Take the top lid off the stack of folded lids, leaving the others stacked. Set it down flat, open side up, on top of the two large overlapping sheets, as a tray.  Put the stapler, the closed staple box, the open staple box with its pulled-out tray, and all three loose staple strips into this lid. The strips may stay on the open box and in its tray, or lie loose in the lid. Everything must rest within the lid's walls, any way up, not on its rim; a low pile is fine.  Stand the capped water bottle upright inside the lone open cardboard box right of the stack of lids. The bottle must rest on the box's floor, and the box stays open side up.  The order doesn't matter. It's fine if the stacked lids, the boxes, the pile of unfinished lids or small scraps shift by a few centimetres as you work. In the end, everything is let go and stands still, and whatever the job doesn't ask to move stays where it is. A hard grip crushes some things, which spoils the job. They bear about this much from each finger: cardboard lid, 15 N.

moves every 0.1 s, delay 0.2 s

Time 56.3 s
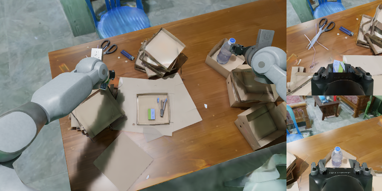C566 R599703399510571570599500486065e637637268 L466740384504589546600499493032e423628281

L550523481499498500490e503530512
L550529479
L547530481499499500490
L545530482500499501490e512538513
L533528485e504543510
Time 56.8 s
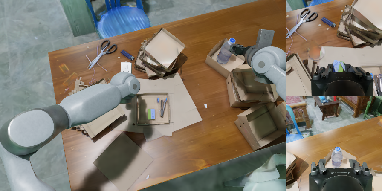C566 R599703399510571570599500486065e637637268 L491750375503589545600499496032e429637287

L524526487498499500490
L513519495
L510517498500499502490e504529503
L502519499500499503490e500533502
L501521497499499502490
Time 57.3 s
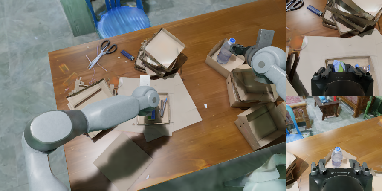C566 R599703399510571570599500486065e637637268 L503762370500589546600502497032e435650291

L498518500499500503490
L500516500500500504490
L498511499e501516500
L498505499e496513498
L498501499
